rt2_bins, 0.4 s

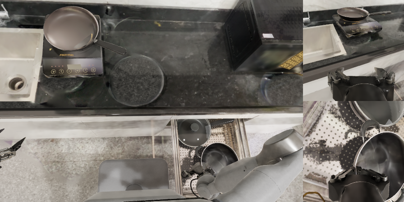R 125 -402 -280, 19 -32 -93, 49 -79 37, 2. L 290 443 92, 73 -32 -61, -38 -93 3, 88. Camera 152 2 846, 33 -10 -94, -4 -100 9

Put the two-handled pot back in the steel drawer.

0 126 128 122 128 128 129 255 128 128 128 128 128 128 0
